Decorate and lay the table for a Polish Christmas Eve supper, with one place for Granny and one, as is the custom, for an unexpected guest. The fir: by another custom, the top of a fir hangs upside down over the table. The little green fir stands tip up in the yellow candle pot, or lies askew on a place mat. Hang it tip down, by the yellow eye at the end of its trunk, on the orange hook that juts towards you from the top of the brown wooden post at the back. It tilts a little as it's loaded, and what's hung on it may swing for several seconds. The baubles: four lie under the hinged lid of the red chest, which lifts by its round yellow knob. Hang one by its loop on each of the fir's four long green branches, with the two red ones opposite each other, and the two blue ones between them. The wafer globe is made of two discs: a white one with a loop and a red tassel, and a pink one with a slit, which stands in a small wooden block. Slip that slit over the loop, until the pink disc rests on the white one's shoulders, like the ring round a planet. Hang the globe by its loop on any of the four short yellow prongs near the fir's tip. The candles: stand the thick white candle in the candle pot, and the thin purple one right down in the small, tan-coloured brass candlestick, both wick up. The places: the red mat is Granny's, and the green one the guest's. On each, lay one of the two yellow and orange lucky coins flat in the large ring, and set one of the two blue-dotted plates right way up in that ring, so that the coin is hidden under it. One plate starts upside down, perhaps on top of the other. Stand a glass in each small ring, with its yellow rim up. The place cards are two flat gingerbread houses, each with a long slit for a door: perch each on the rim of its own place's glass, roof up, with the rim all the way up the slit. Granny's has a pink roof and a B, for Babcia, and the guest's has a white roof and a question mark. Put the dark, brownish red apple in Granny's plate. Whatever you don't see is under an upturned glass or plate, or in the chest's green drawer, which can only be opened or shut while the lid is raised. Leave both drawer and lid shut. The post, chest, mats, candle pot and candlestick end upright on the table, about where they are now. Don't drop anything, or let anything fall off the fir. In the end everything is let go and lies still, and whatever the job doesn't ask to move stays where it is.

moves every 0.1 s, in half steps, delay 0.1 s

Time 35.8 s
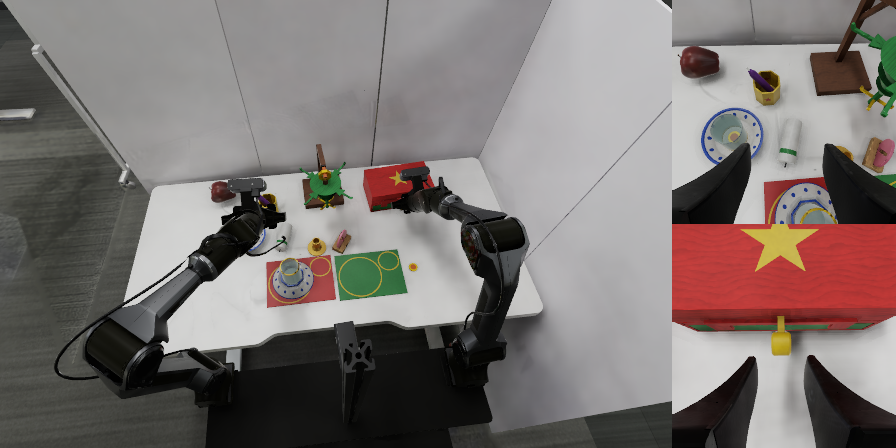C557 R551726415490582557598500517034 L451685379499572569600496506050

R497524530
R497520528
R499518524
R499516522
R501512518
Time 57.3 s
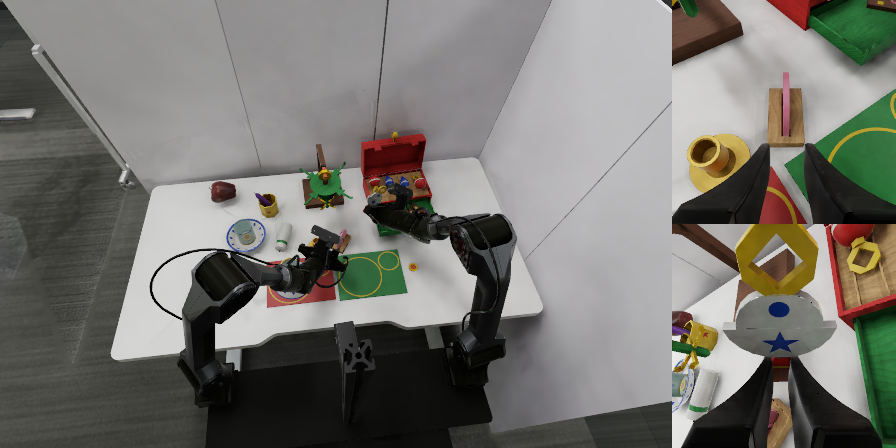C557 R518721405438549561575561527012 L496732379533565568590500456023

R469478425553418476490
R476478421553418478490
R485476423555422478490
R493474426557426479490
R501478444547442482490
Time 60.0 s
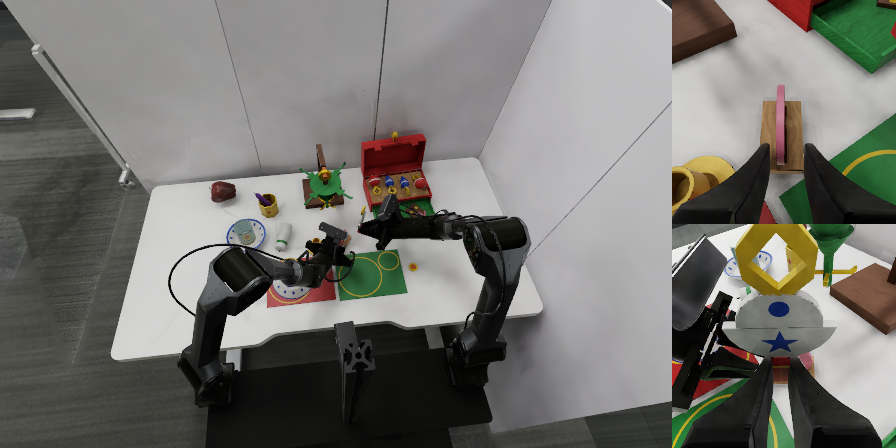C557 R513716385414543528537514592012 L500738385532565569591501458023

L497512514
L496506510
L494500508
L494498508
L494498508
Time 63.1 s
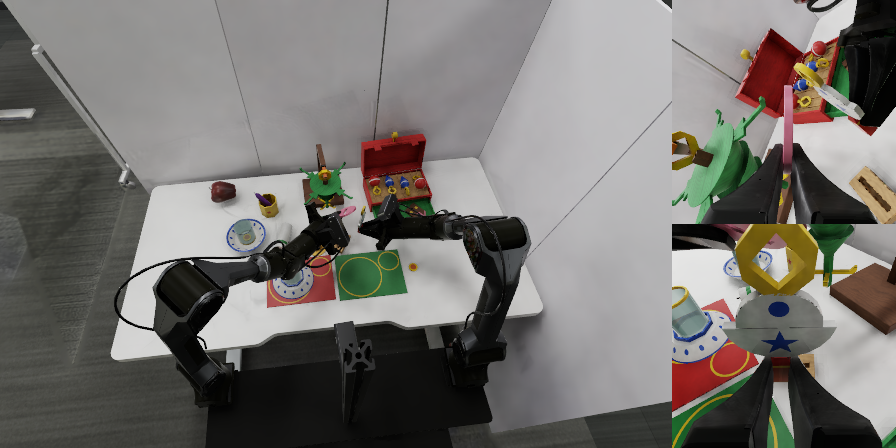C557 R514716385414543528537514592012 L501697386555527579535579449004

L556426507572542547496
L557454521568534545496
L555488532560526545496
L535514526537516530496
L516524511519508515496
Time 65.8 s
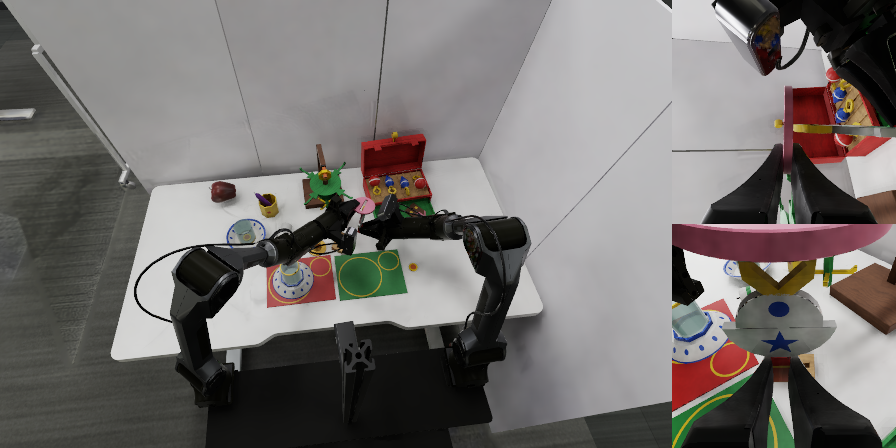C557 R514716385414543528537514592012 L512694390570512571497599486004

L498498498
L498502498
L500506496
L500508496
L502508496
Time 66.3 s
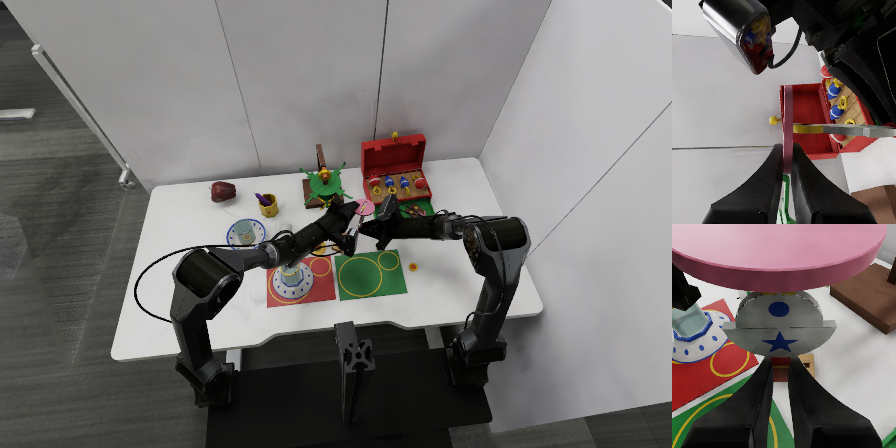C557 R514716385414543528537514592012 L511695390569512572497599486004

L502514496
L502516496
L502518498
L502518498
L502518496
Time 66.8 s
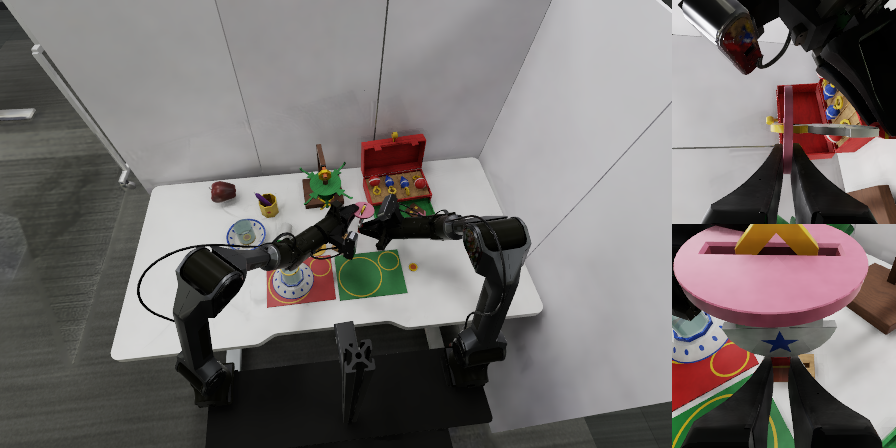C557 R514716385414543528537514592012 L511698389569512572497599486004

L500518496
L500518496
L502518498
L502516498
L500516498
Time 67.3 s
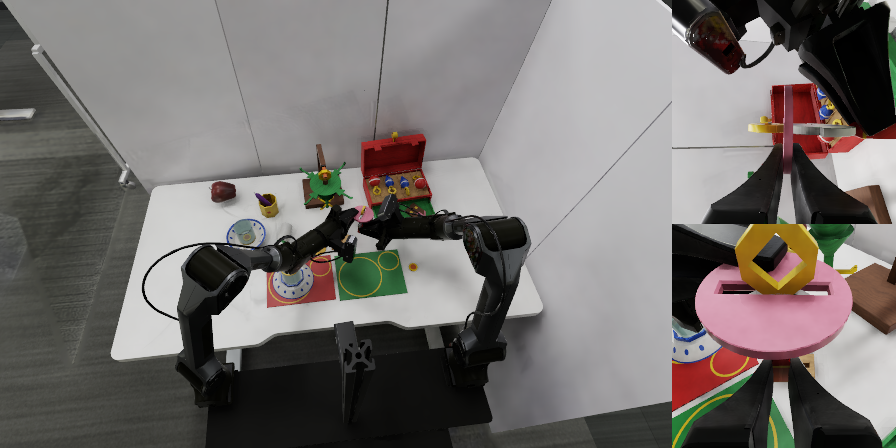C557 R514716385414543528537514592012 L511702389569512572497599486004

L500516496
L500518496
L502512498
L502506498
hold
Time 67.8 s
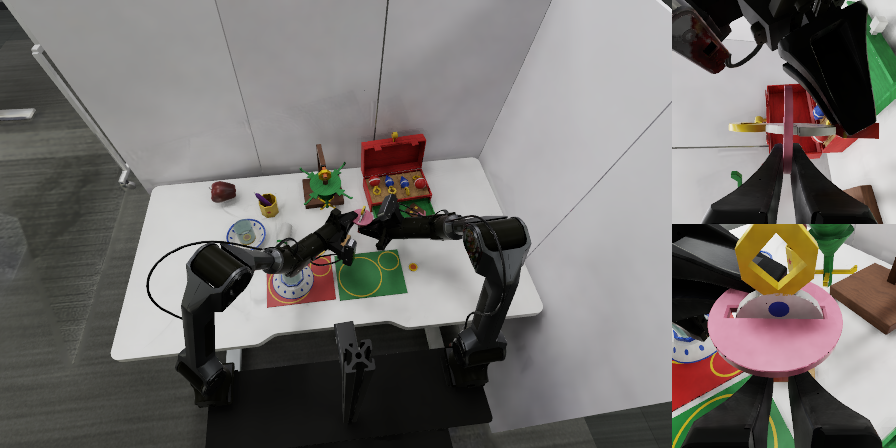C557 R514716385414543528537514592012 L510705388569512572497599486004

hold
hold
L502502500502500502514
L502502500502500502513
L502500500502500502509
hold
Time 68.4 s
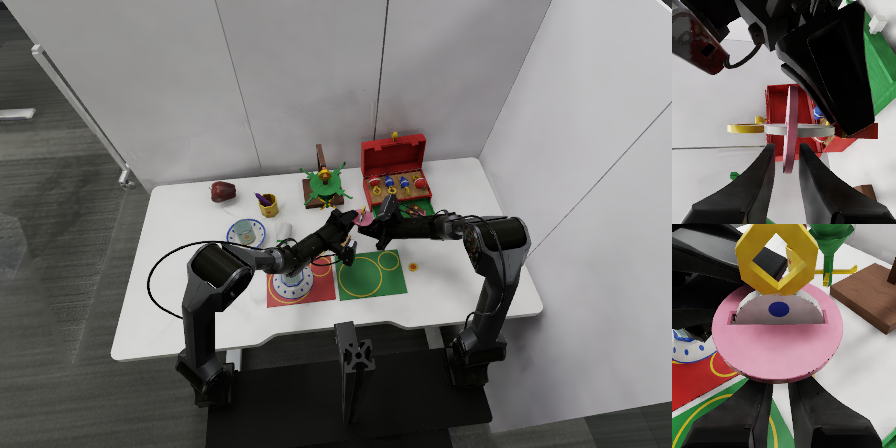C557 R514716385414543528537514592012 L511705388569512572497599487016

hold
hold
L487498487
L471496475
L460486460496496494500
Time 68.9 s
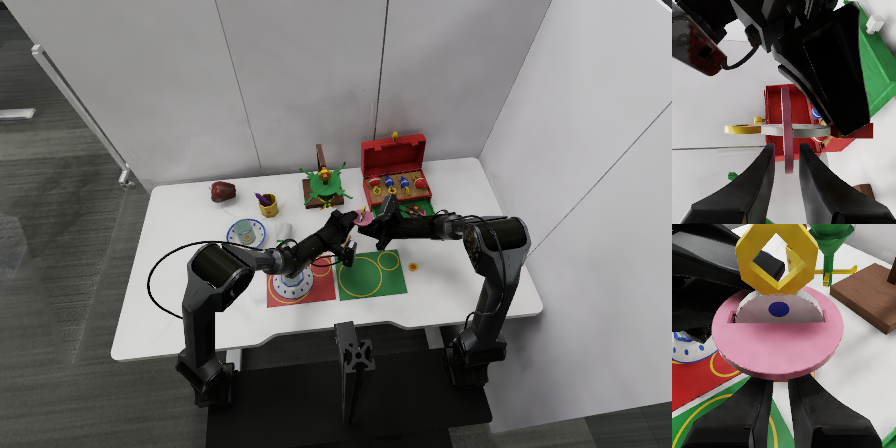C557 R514716385414543528537514592012 L509706386569514571495599486016

L454468454497492488500
R504510498498504492490 L471452473484476463500
R508522496497508484490 L490442492471462441500
R487552523499520472490 L500444498461454424500
R464576552504530462490 L494452498458452420500
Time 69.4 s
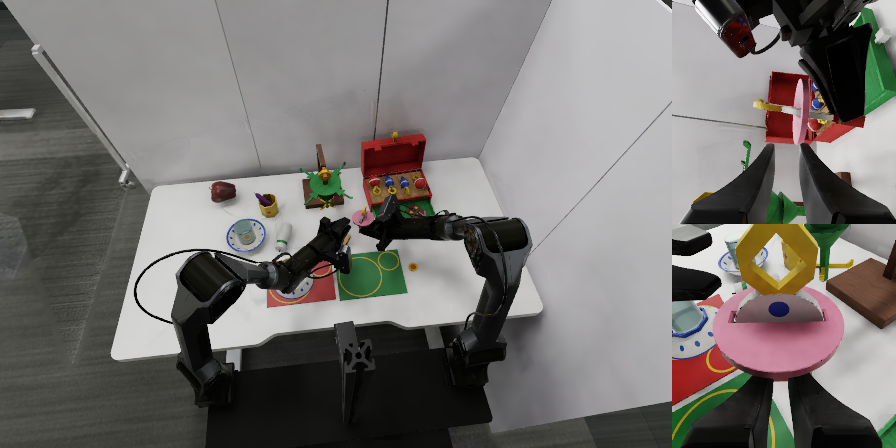C557 R514719385418549531541511591012 L506701380558510581522594473016

R439588571505534468490 L488462489458450418500
R432588581505534474490 L483470483456450418500
R445568568503526486490 L477484471456448418500
R462548550502520492490 L474496463454448420500
R479526529502512496490 L468514449453448422500
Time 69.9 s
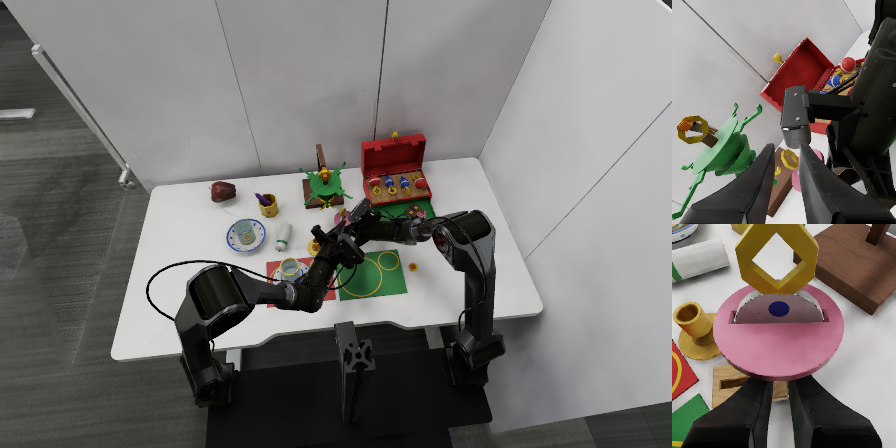C557 R502735398435560546558501581012 L503700374528517594579553467016

R489512518500506498490 L467526436451446424500
R494506510 L464538420451444428500
R494504506 L464546410451444432500
R496504504 L471536425462456446500
R496504502 L479526441472466459500
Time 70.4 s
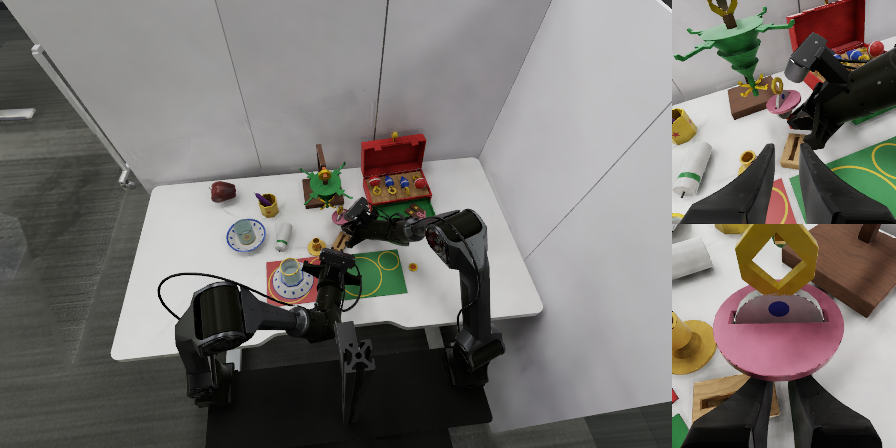C557 R502736400436560548560500580012 L496709359506538592599510489016

R496504502 L491508470487480475500
R496502500 L499494488495492486500
L504488498500498492500
L506486500500500494500
L506486500500500494500
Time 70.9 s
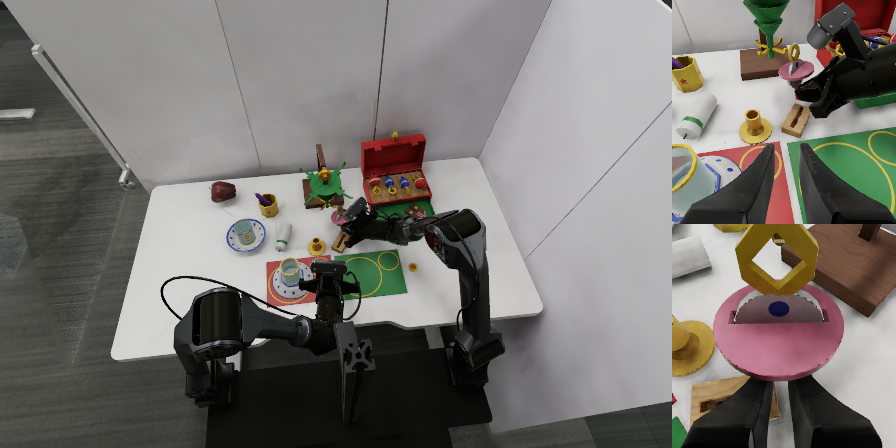C557 R501736400436560548560500580012 L494711355502544590600501498016

L508486500502500494500
L508488500
L504492500
L502496502
hold
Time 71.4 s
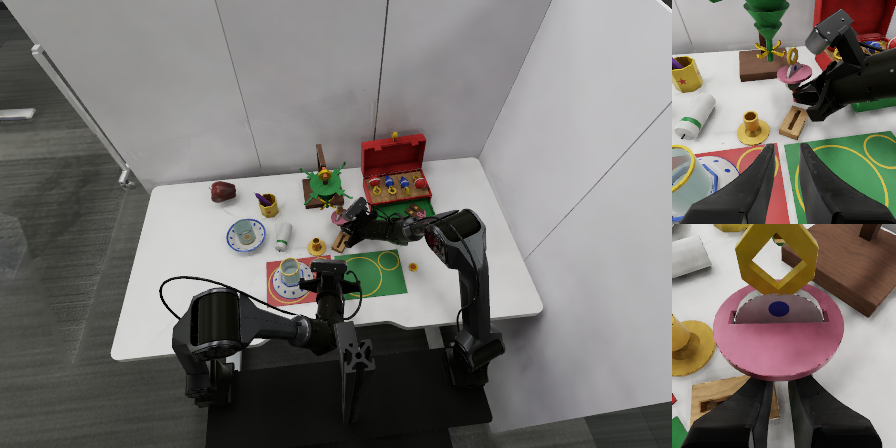C557 R501736400436560548560500580012 L495710355502543590600499498016

hold
hold
hold
hold
hold
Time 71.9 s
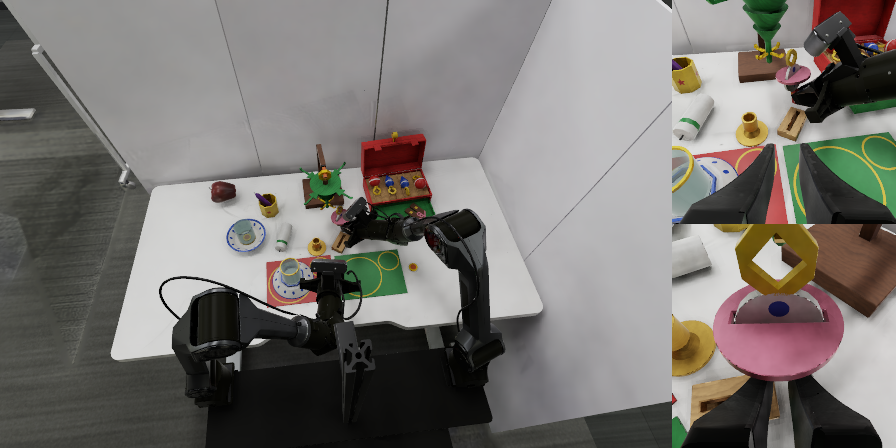C557 R501736400436560548560500580012 L495710355503543590600498498016

R494500504
R488500509
R483502513
R483502515500500502490
R483504513
R485506511
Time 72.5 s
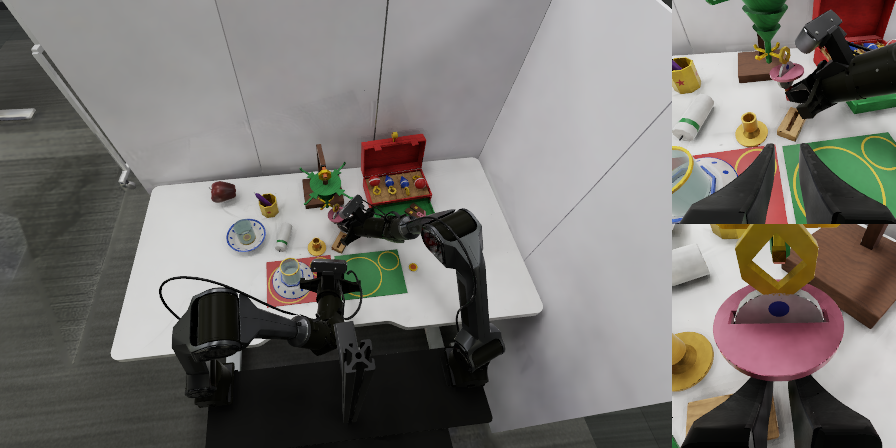C557 R498736403435559548560501580012 L495710355503543590600498497016

R485508511
R485508511
R490508508
R492510506
R496508504
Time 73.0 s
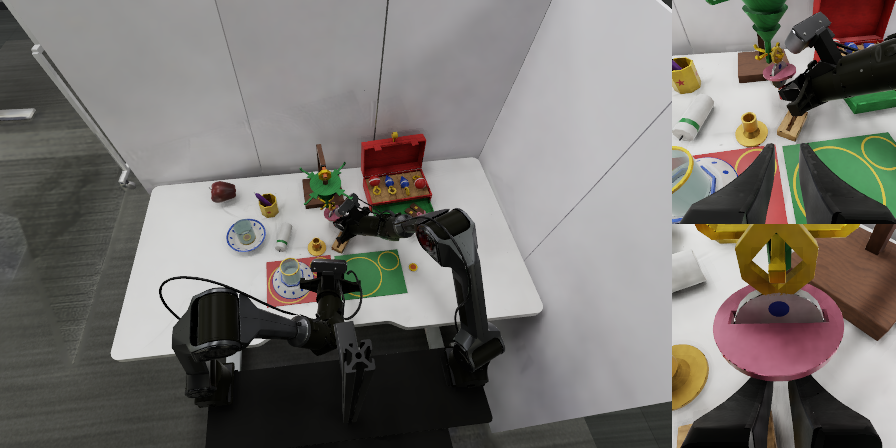C557 R495738404435559548560501580012 L495710355503543590600498497016

R500504502
hold
hold
hold
R502500500502500500518
R502500500502500500518
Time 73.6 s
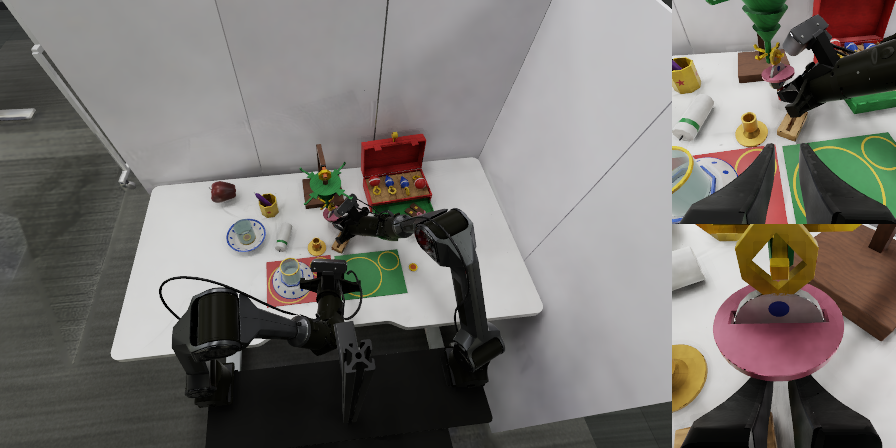C557 R495738405435559548560501580016 L495710355503543590600498497016

R516488491500500500513 L483500519498498492500
R531476479 L466500539497496484500
R552458464498508502500 L435504571490492465500
R570444459498514504500 L412508590484492451500
R600428452496534504500 L399516600475490439507
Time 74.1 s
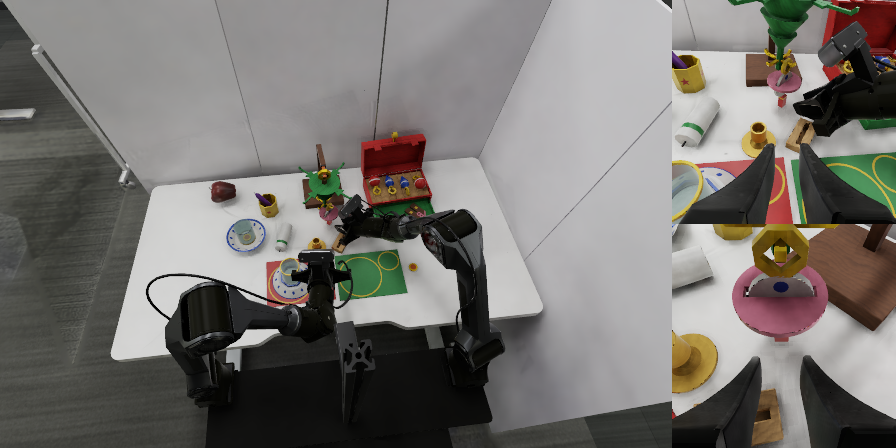C557 R501733400437560549562501579028 L485709366504545589599483504016

R622416449496552504500 L396522597469490433507
R637414442496554496500 L404528598457488432507
R641416434496552490500 L408532598449490434500
R639420426499544484500 L413528602442488447506
R636424418499538480500 L417522606442486461500
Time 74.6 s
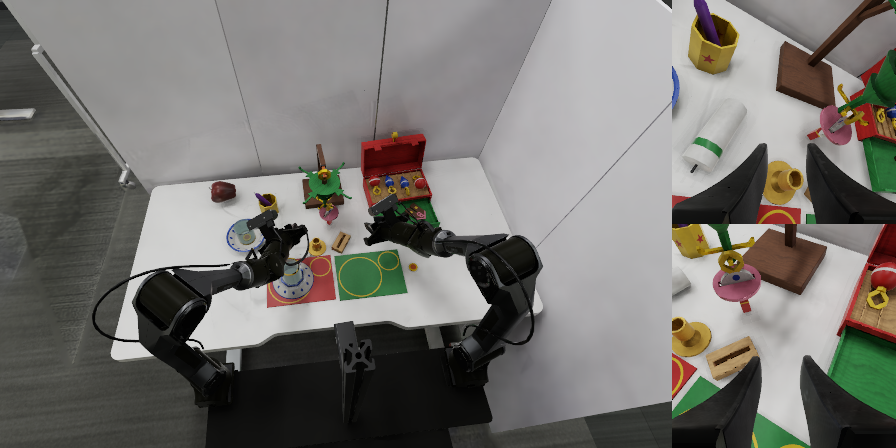C557 R526713388457561567584499555028 L462714390519562576578444526029

R636428412497534478500 L421522601445486482500
R593460438495522484500 L443522566460490494500
R591462436495522486500 L433524565460484502500
R598454422490526494500 L418524576460478510500
R610442403486534497500 L404520592457470512500
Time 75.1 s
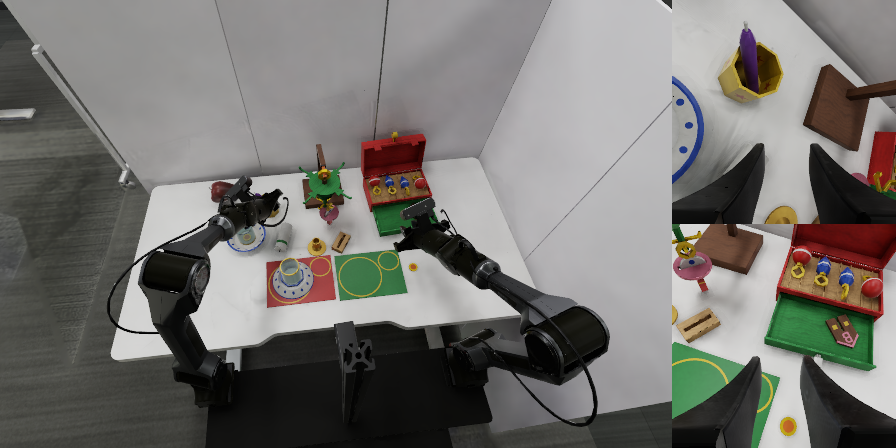C557 R547698374477564573592490538028 L448716410517580557570450551030

R582458412482528509500 L417516572465472514500
R551470428481524517500 L440514547473478513500
R520482461487512515500 L469512519482488507500
R507490482494506508500 L488508503490494504500
R504496494 L496506496494498502500
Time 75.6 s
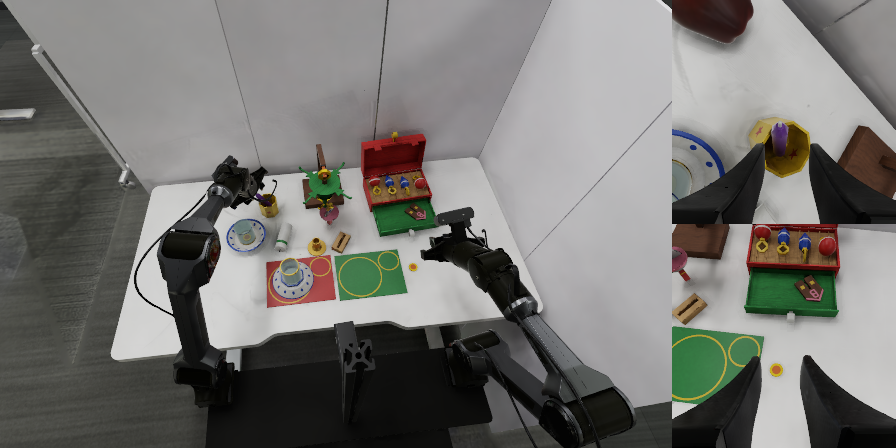C557 R558691361483570569597501524028 L435718422503589545565464567030

R504496498 L500504496
R504496500 L500504496
R502496500 L500504496
R502496500 L500504496
hold
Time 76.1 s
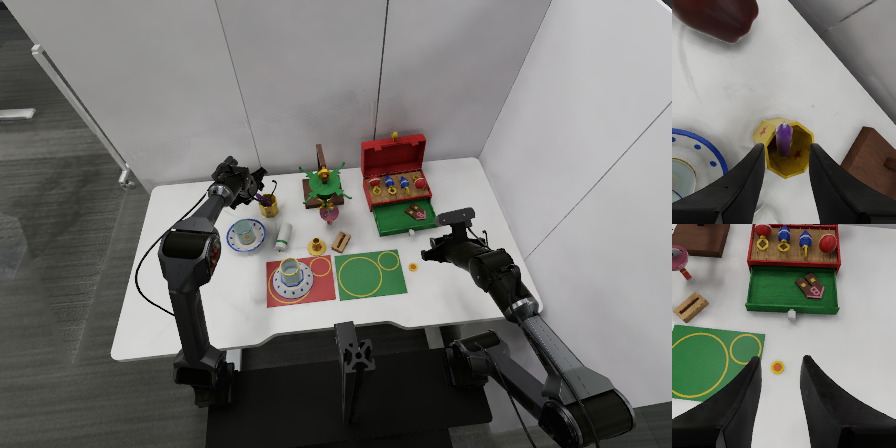C557 R558691361483570569597500524028 L435719421502590544565465568030

hold
hold
hold
L502508508496498496500
L501516514492496494500
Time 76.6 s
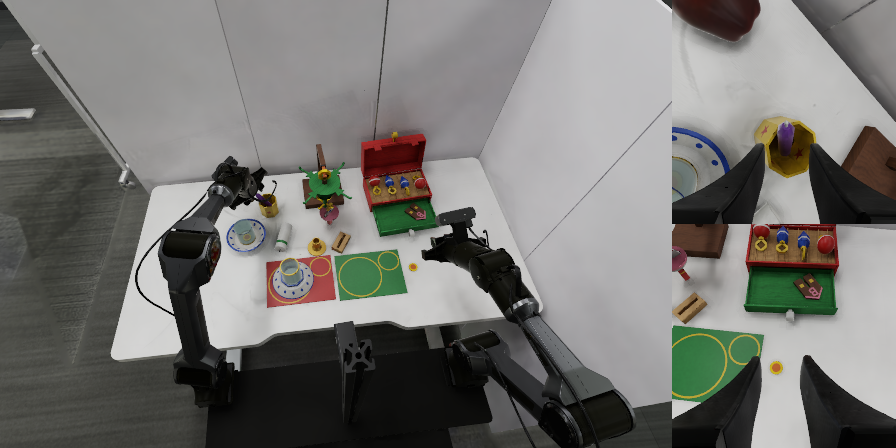C557 R558691361483570570597500523028 L435719421502590544565465568030

L501526516494496494500
L501532514494498496500
L501532514
L501530516
L501524514
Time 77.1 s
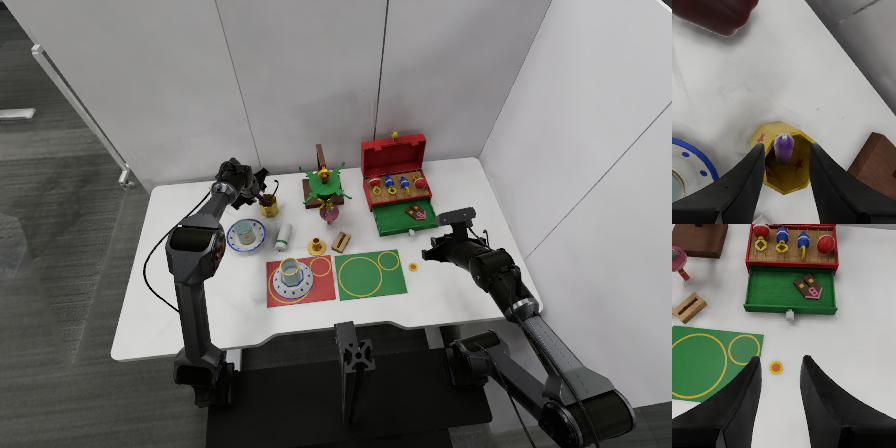C557 R558691361483570570597500523028 L436725424503592540563467571030

L501520512
L501514512
L501510512
L502504510
L502498510
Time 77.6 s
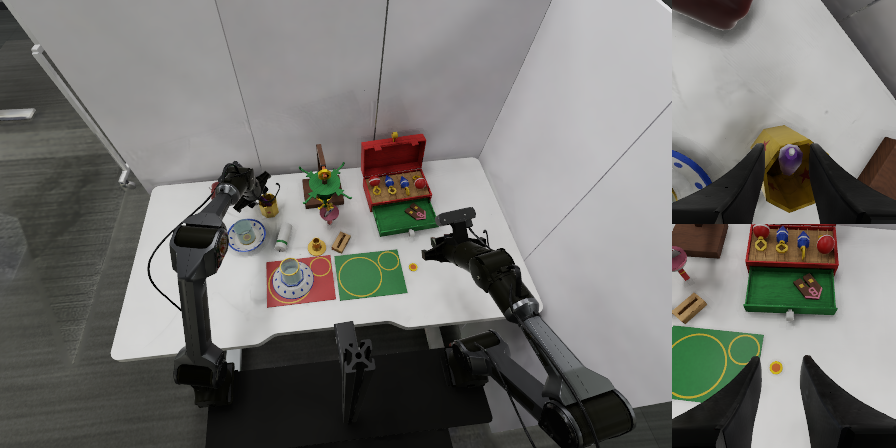C557 R558691361483570570597500523028 L436730425503592539563468571030

L502496508
L500496508
L500496508
L500496506
L500496506
L500498504
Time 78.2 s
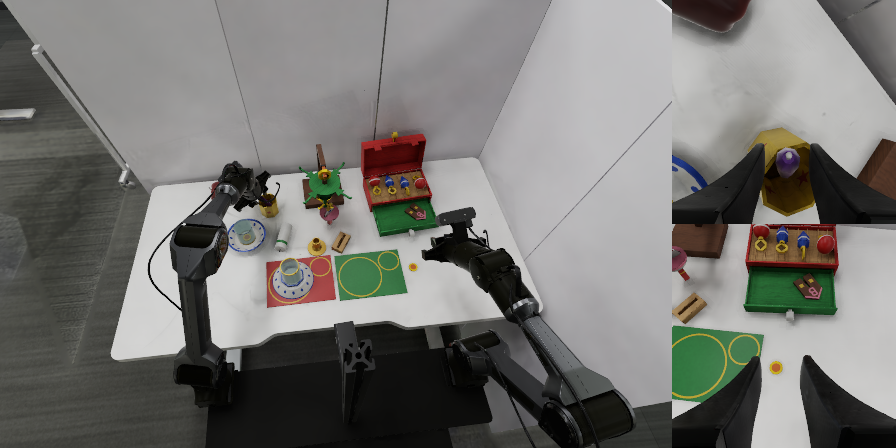C557 R558691361483570570597500523029 L436729426504592540563467571030

hold
hold
hold
hold
L500500500500498498469
L500500500500498498469
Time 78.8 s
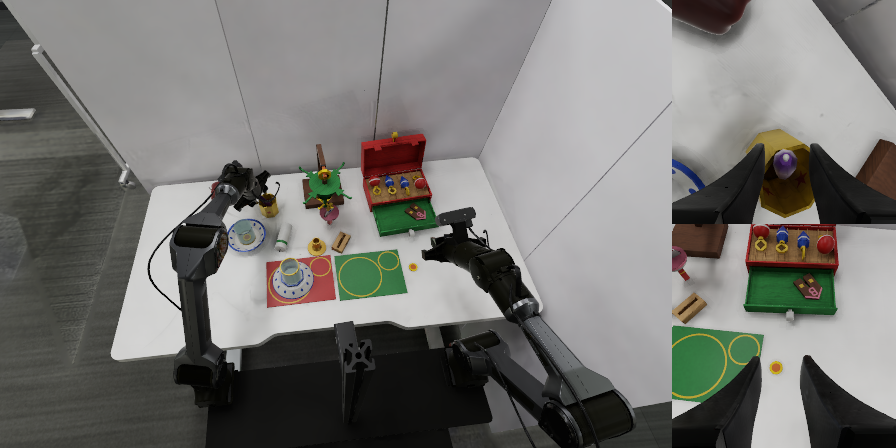C557 R558691361483570570597500523029 L436729426504591540562466570016

L500500500500500500484
L500500500500500500486
L500500500500500500486
L500500500500500500486
R472504497500488500500 L496482500
R444506491500474500500 L492464500
R399512477500454500500 L486444499
